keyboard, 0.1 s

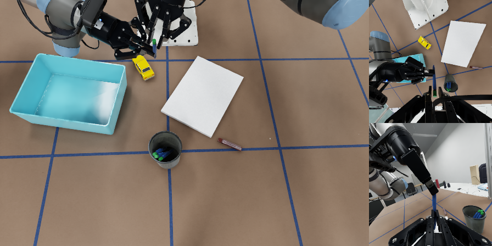R -67 529 456, 91 20 -36, -41 28 -87, 9. L -52 464 433, -29 93 -23, 91 20 -36, 25. Camera 802, 4 91 41, 100 -5 0

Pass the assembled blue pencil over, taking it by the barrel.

R> x9 L> f1 w1 k1 j1
